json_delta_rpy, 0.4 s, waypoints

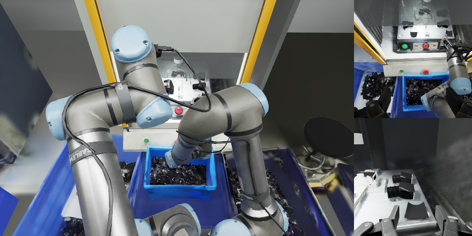R 680 -132 41, 96 -16 -22, -16 -99 0, 62. L 381 104 345, 48 -3 -88, -3 -100 2, 87. Camera -139 20 844, 64 0 -77, 0 -100 1

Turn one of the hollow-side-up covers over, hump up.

{"right": {"position": {"x": 28.6, "y": -4.4, "z": -27.2}, "rotation": {"roll": 0.2, "pitch": -0.3, "yaw": 0.6}, "grip": 0.71}, "left": {"position": {"x": 0.0, "y": 0.0, "z": 0.1}}}
